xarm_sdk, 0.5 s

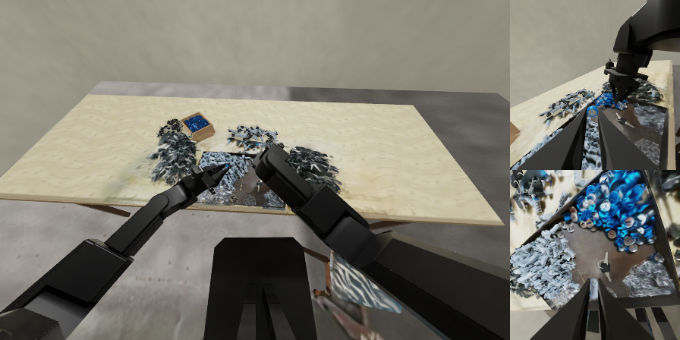R 507 -4 91, 20 21 -96, -53 -80 -29, 11. L 481 131 169, 64 -77 -2, -76 -62 -18, 15. Base. Camera 216 24 614, 50 0 -87, -1 -100 0
right.set_servo_cartesian([506.5, -4.2, 91.4, -163.3, -2.8, -34.1])
right.set_gripper_position(97)
left.set_servo_cartesian([480.7, 131.2, 168.7, -97.3, -79.8, -133.3])
left.set_gripper_position(130)
base.move(0.0, 0.0, 0.0)

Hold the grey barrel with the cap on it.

right.set_servo_cartesian([513.0, -24.5, 119.8, -144.5, -3.2, -36.5])
right.set_gripper_position(0)
left.set_servo_cartesian([476.5, 98.3, 171.5, -95.2, -73.7, -133.1])
left.set_gripper_position(0)
